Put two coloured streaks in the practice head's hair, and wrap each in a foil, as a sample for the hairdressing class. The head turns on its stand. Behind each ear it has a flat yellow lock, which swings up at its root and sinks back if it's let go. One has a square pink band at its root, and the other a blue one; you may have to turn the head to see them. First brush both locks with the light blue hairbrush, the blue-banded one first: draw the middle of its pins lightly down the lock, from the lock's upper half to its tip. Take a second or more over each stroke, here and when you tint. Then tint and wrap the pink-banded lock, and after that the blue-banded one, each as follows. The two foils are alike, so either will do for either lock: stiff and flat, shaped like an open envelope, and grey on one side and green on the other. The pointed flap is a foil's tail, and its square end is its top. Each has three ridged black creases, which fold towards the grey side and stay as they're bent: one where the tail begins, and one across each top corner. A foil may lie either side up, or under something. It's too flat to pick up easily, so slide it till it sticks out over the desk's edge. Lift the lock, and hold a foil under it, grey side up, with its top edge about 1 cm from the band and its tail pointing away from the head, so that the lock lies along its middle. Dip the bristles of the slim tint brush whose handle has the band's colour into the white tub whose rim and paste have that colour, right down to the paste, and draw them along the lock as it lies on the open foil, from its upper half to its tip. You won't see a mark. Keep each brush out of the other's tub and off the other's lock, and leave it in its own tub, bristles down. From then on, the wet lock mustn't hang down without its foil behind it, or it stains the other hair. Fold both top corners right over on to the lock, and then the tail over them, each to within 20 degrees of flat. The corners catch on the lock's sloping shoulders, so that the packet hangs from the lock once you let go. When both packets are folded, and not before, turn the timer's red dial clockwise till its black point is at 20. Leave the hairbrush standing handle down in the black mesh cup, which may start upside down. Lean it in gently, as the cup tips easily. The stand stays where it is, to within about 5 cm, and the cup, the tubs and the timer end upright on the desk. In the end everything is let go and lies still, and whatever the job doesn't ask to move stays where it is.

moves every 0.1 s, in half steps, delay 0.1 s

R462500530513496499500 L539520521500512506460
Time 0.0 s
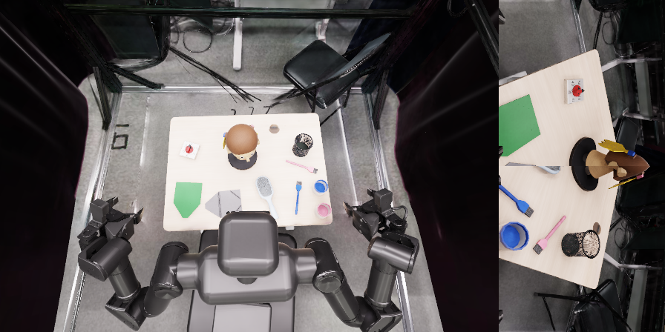C570 R606754314465559573591502542105e603755207 L392754306529558576594498466105e408767212

R426502561524494496500 L578540539501522513460
R399500573527488494500 L605546544500532514460
R396500570526486489500 L606544543498534516472
R393500568522486485500 L609536537499538520485
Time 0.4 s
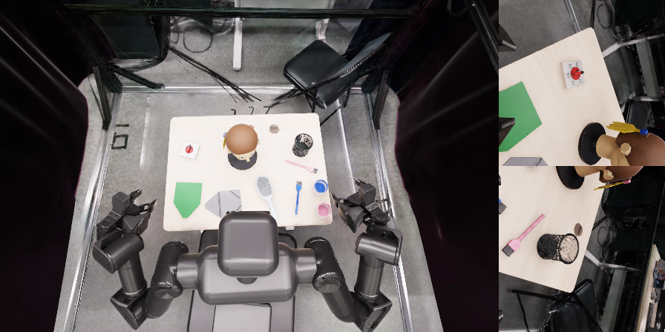C570 R593754326465548580589490544105e600761211 L407761313535560571587506452061e409768212

R392502566517486484500 L617528530499544520493
R389498566513482476500e557490564 L618522523499548523500
R389498563511482471500e575478591 L618518518499550525500
R389498560505480465500 L617514511501552527500
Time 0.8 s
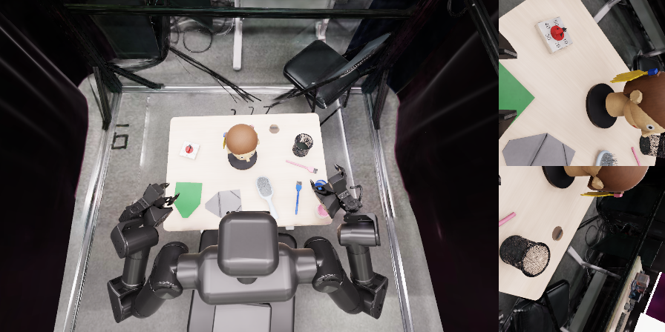C570 R574755341467544583582471548105e606761223 L429767320545567559566519428050e400764217

R388496559501478460500 L616512506501554527500
R395488558500476459500 L613512501501554527500
R401484555498476458500 L612514496499554528500
R416482551498478460500e500422692 L608516492499552528500
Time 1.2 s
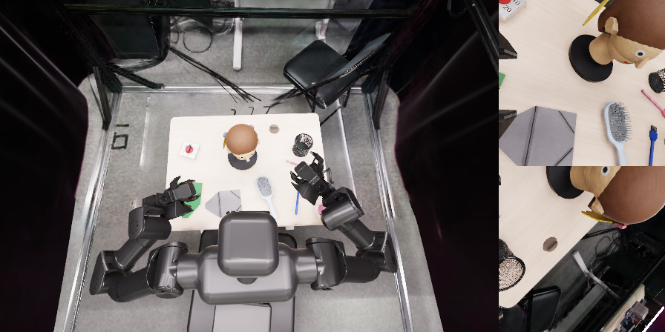C570 R552756353470556577562450560105e618751260 L455770321549578539525530408050e385752240

R424480547497478459500e492396675 L604518490501552527500
R434480546496478457500 L602522489499552528500
R438478548494478456500e471332648 L602528489499554531500e543474657
R435478550490476449500e446314641 L611534486500558533500e566478658
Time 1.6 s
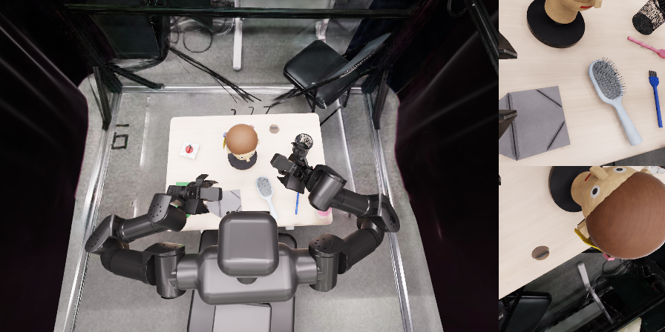C570 R539756358472565571542442570105e616735286 L472772320546585525493532405050e384744265

R432476553486474442500e417308633 L612540482500560533500e583476652
R428474554484468436500e392296616 L607544482500558533500e595476633
R430474554482466432500e376286587 L598544487500552533500
R440472553484466433500e367292554 L591546489501546530500
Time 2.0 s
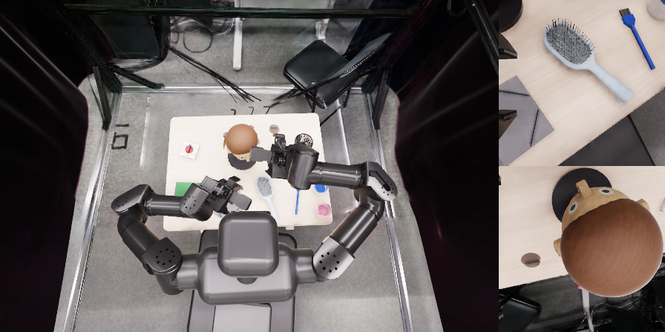C570 R522755365482582555505445583105e599704307 L498780316532595507445524420050e403740295

R452472551486468436500e363320524 L584548490502544526500
R463474548490472446500 L577548491502540523500
R462482538486472453500 L572546492501536521500
R462484533486474459500 L570544492501534521500
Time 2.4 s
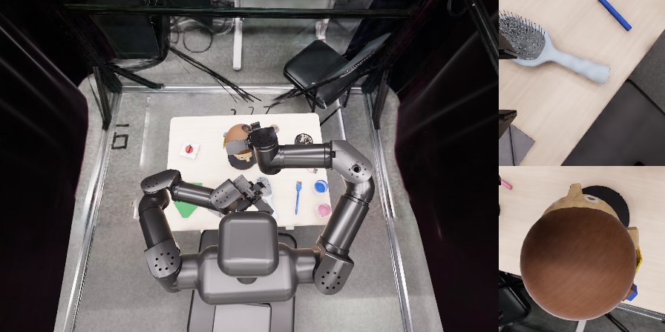C570 R512752371502590543469460586105e577678313 L513788313519598501422515439050e422737307

R465484530487476463500 L568544494501532521500
R465488524486476464500 L568546494501534521500
R465490524485476467500e429514509 L569546495502534520500
R465490524484476468500e436532514 L538528500501518513500
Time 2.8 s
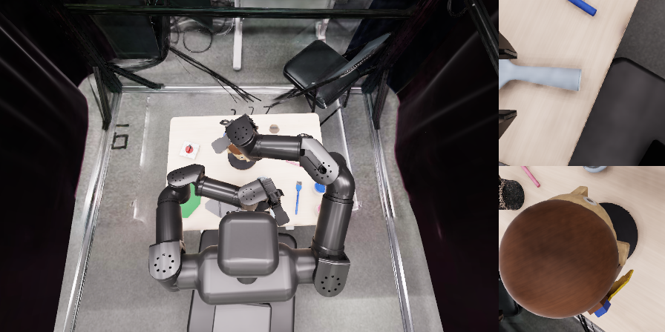C570 R504750375520592533444483581105e558671312 L529797311504600498408503461050e441736312

R463498519483476470500 L507510504
R476500512491486484500 L497502506
R491502505
hold
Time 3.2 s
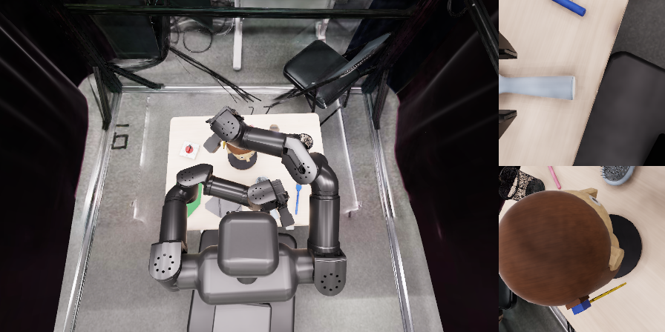C570 R499749378531591529432500574105e548676314 L532799311501600498406500466050e448735313

hold
hold
R501510501
R501520501
R501528501
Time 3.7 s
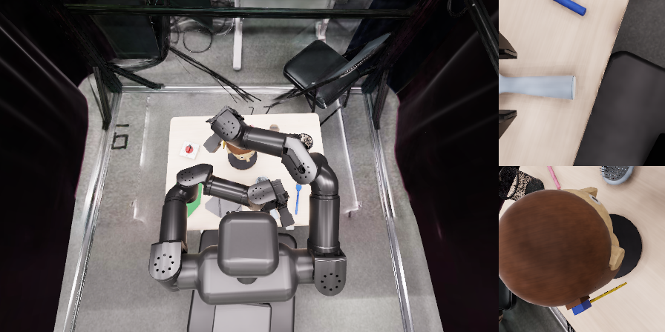C570 R499750378531591528433500574105e548677314 L532800311500600498406500466050e448735313

R501530499500500497500e509538516
R500532497e512544519
R496538493
R497524494
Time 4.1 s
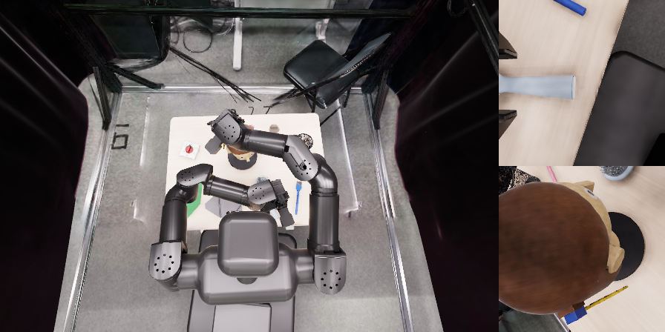C570 R500755379532590529433500574105e549682317 L531800311500600498406500466050e448735313

R499512499
R500510497500500500495
R500510497500500500495
R499510496
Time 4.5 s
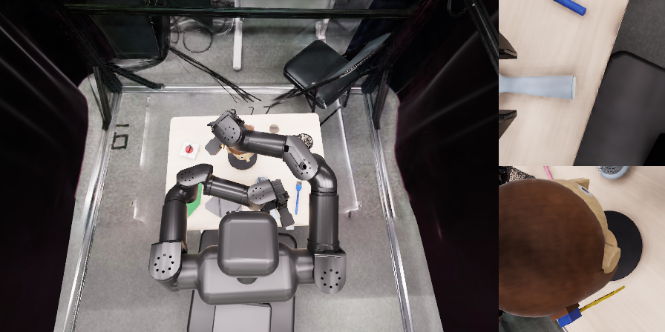C570 R499757379532590529433500575105e549684317 L531800311500600498406500466050e448735313

R499512496497498500506
R499512496
R499512496
R497512497499482499500
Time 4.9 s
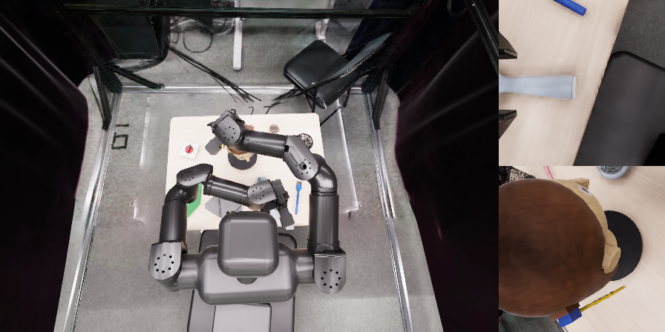C570 R499757379532590529433500575105e550684317 L531800311500600498406500466050e448735313

R494512500499466499500
R494512497497460500500e545518510
R494512497497458500500e548524510
R495514494496460501500
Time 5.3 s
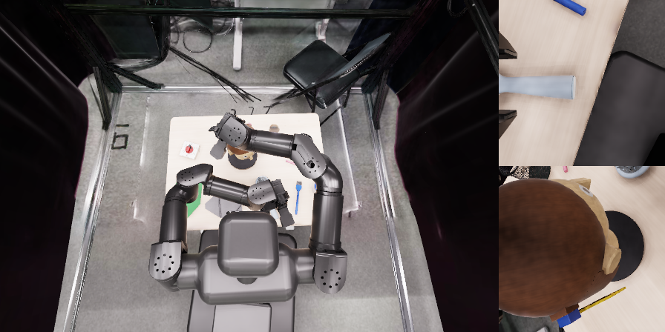C570 R499757380525590536418500557105e555684318 L531800311500600498406500466050e448735313

R495514494497460500500
R495514494497460500500
R495514494497458500500e532518502
R496514493497458500500e531522504
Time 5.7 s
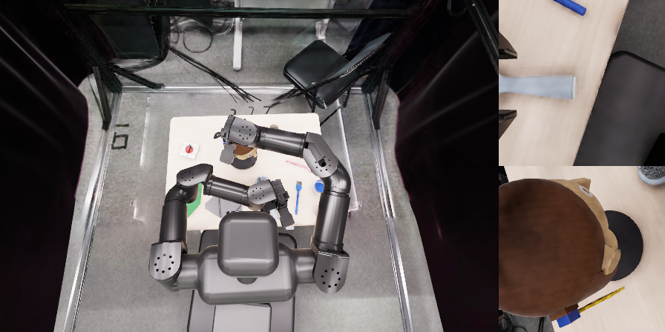C570 R497757381513590542405500531105e562685318 L531800311500600498406500466050e448735313

R495516491496460498500
R495516491496460498500
R496516493496460498500
R497516491496460498500
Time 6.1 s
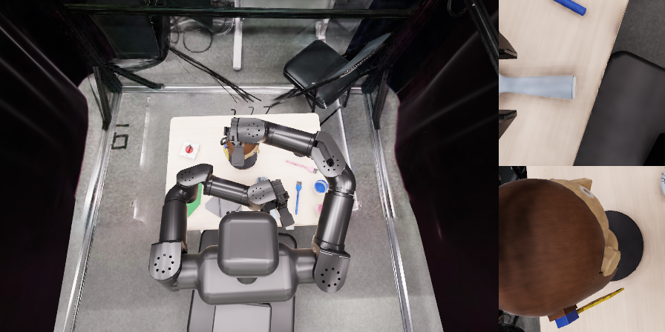C570 R496757381501590544400500502105e567687318 L531800311500600498406500466050e448735313

R496514490497460497500e511518503
R496514490497460497500e510520505
R496516490496460498500
R497516491496460498500
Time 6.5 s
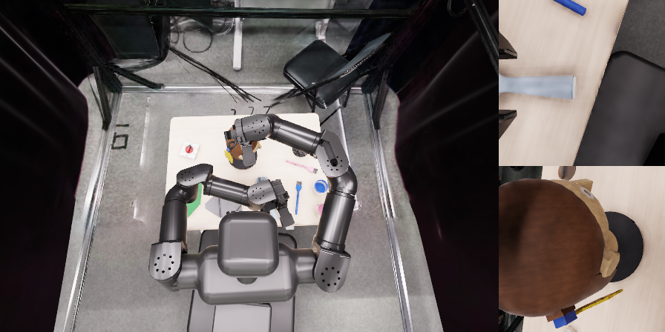C570 R495757381489590543404501473105e569688318 L531800311500600498406500466050e448735313

R499516490496460498500
R499514490496462498500
R499514490497462497500
R499514490497460497500e494514505
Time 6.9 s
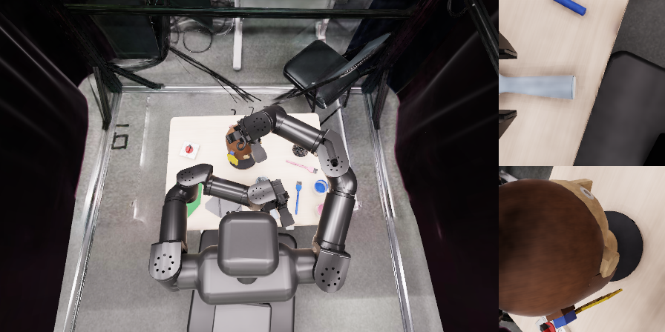C570 R493757380475590536417500444105e568687318 L531800311500600498406500466050e448735313

R499514490497460497500e494516505
R500516489497462497500
R500516489497462497500
R500516489497460497500
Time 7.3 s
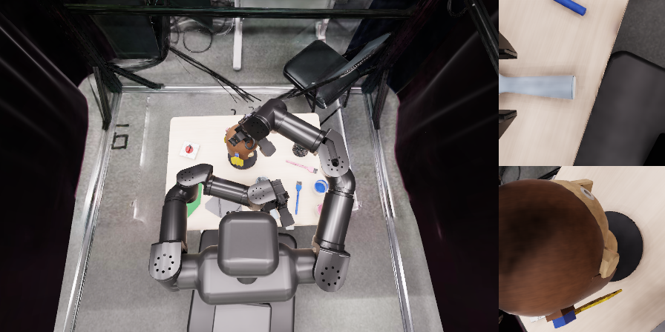C570 R493757379467590529434500425105e568688319 L531800311500600498406500466050e448735313

R500516489499460496500
R502516487499460496500
R503516489499460496500
R503516489499460496500
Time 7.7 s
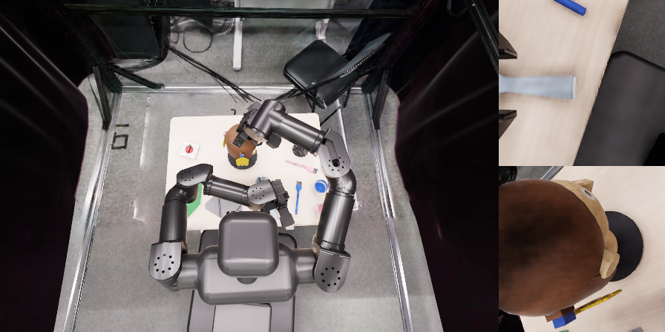C570 R492757378460590518459500409105e568686318 L531800311500600498406500466050e448735313

R503516489499462496500
R505516487499462496500e507508502
R506516489499460496500e508512503
R505516490499468499500
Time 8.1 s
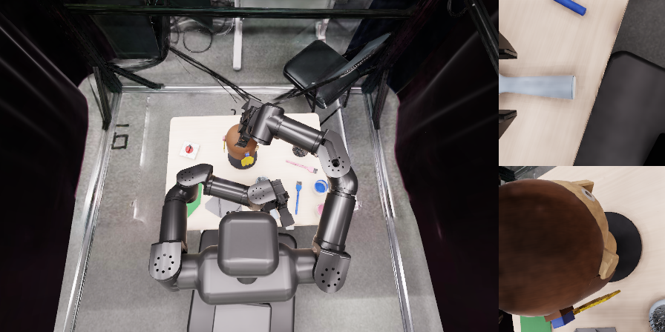C570 R491757377458590506488501401105e569686318 L531800311500600498406500466050e448735313

R506516492499476499500
R506518495499488496500
R506518495
R504494496
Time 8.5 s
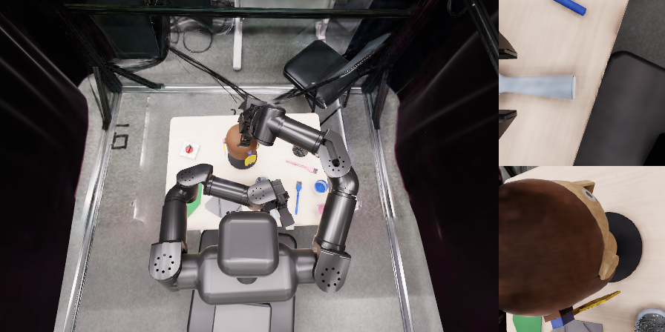C570 R491757376457590500502501400105e570686318 L531800311500600498406500466050e448735313

R504470496
R504450496
R499442501
R497462503
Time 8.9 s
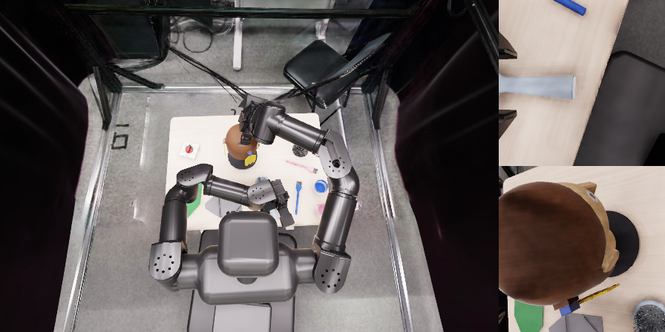C570 R492751375459591499502500400101e569683317 L531800311500600498406500466050e448735313

R499484501
R499500499
R499504499
R500500500
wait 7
L494514514501502499492
L486528529501504499492
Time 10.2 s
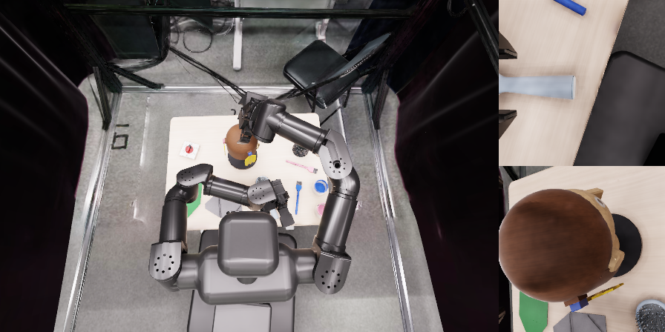C570 R492748376459591500502500400101e568681316 L532800311501600498406500466049e447735313

L488544522500502500494
L496550507
L497544497
L499532499
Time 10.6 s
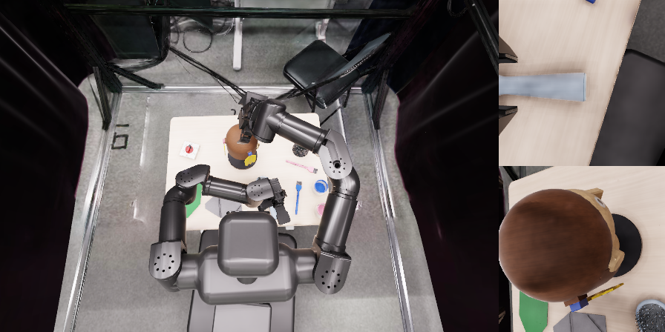C570 R492748376459591500502500400101e568681316 L530808315501600499405501468042e446738312

L501526499
L501524499
L499516499500500500460e499520490
L499506499500500500460e499516493
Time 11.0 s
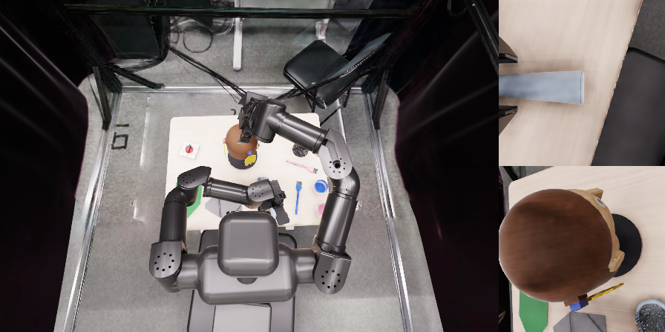C570 R492748376459591500502500400101e568681316 L530813315501600499405500468036e446740311

L501500499499498499470
L501500501500500500479
L501500501500500500479
L501500501500500500479
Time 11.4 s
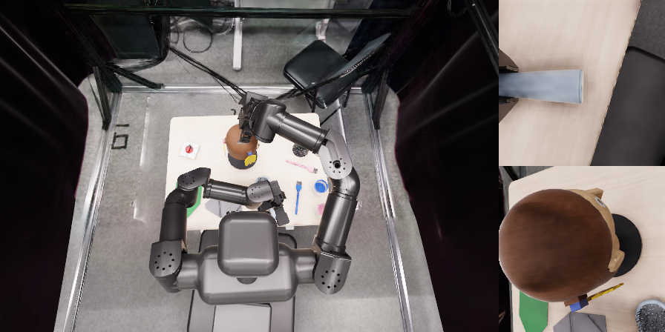C570 R492748376459591500502500400101e570681316 L530813314501600499405500468022e446741310

hold
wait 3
R524484464498504524505 L499466501
R547466428494508547500 L496434501
R558466413491512555500 L470436501
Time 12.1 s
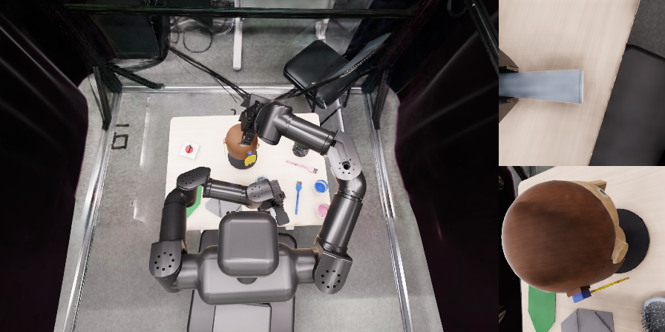C570 R495745371449586500499500400099e578683314 L529810314500600498405499468022e444740311

R540474405493510556500 L441458498
R527486403491508558514 L414474488497496497490
R523494407491508558500 L404478477496494496490
R508510410491508558496 L406468459492488494490
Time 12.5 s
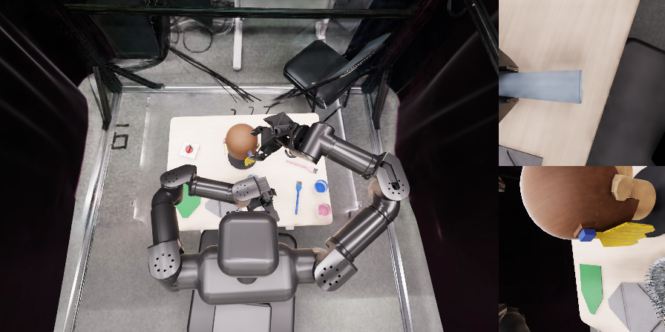C570 R502739354418557502493494400100e610695300 L515802313501600497406500466022e431736310

R494522412490510556494 L417452444489482491490
R477540412487510556494 L425440441485478487490
R469550414487508556500e522596460 L425436444483476485490
R457562417487508553500e499602484 L428424458483474485490e404472445
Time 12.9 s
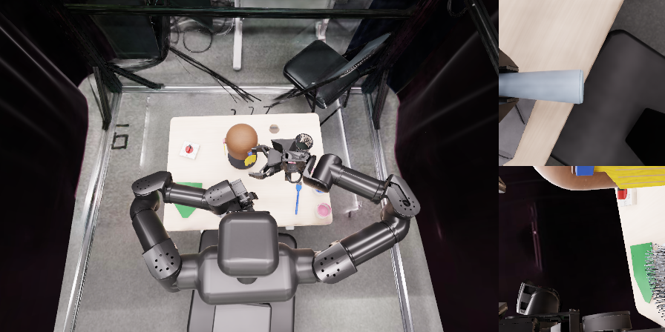C570 R499741339402519508490487401096e622711287 L497793303509599489412502452022e409735302

R451566425486508552500 L432416468483472485490e408466441
R448564433486504543500 L435408487486470485490
R453564450488504534500 L438406492483468485490
R456554462489506529500 L449400513482466484490
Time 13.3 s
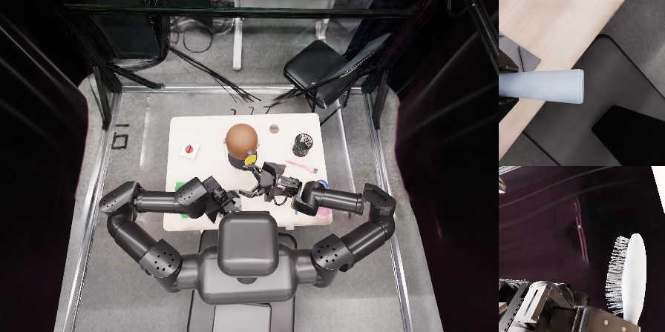C570 R488752325403482513492478403096e616733288 L481773297523594476427501432022e390728288

R456552465491506528500 L457396530482464484490
R475534477495502515500 L469396549481460482490
R492520491 L480398560479458481490
R503502503e502508490 L501412571477456481490
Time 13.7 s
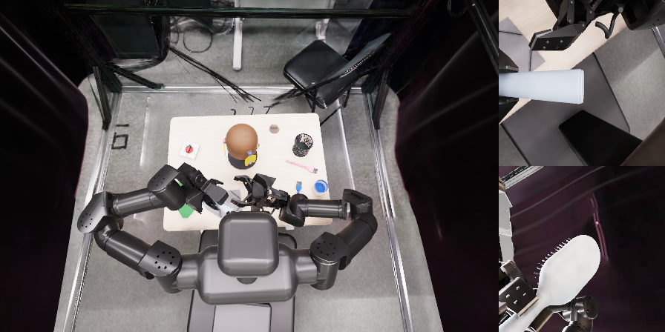C570 R483759320406471515493474404096e609745289 L475755302539587470445496417022e383724281

Re503506492 L517424577477454481490
L537446572474454481490
L547462568474454481490
L562494554474458481490
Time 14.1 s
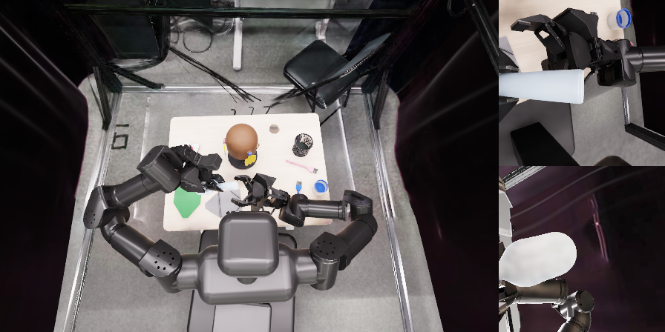C570 R483759321406471515492474404096e609746289 L480742317561574471474485405022e388725287

L572514545474460481490
L543514520483478488490
L510502505496494496490
hold
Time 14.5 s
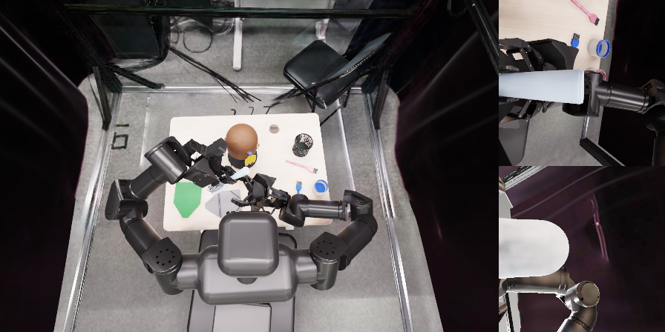C570 R483759320406471515492474404096e609746289 L491743324573564476492473404022e398735294

hold
hold
R474492505497500500500
R447484508
R447478505
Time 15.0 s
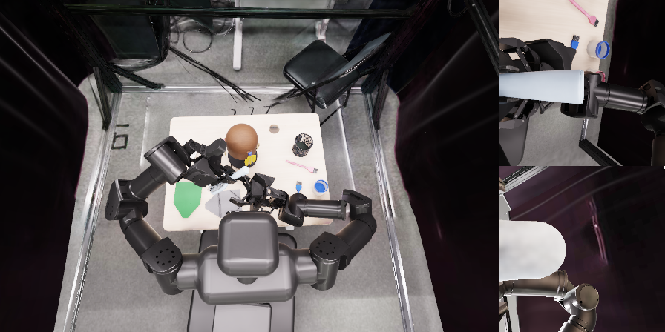C570 R478758321406471516492472404096e607746290 L490743324573564477493473404022e398735294

R462484506
R471492508
R473492506
R484494507500500500460
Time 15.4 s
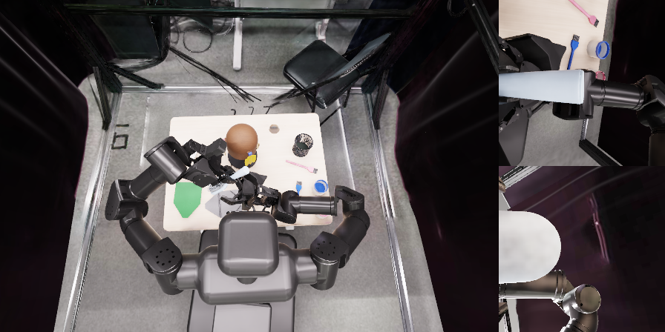C570 R472756322406471516492473404096e603748294 L490743324573564477493473404022e398735294

R494498503500500500460
R500500503500500500463
R499500501500500500481
R499502501500500500481
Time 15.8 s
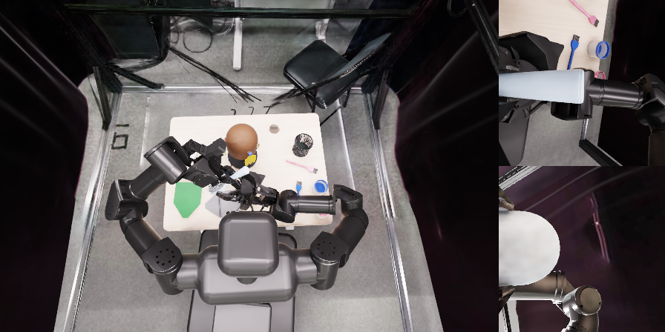C570 R471755322406471516492472404070e601748295 L490743324573564477493473404022e398735294

R499502501500500500481
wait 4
L500500500500500500529
L500500500500500500529
L500500500500500500524
L500500500500500500508
